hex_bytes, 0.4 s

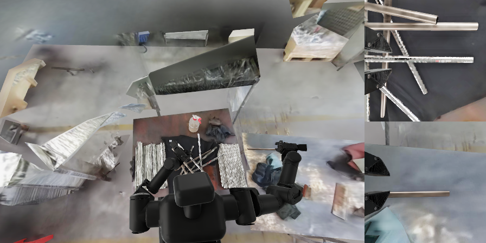R 758 1251 348, 25 92 29, -2 31 -95, 26. L 52 1264 277, 27 95 13, 70 -29 65, 29. Camera 1336, 0 91 42, 100 0 0

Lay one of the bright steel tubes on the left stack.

800800800800800800BF37F97D29E996C80E7F1BD2
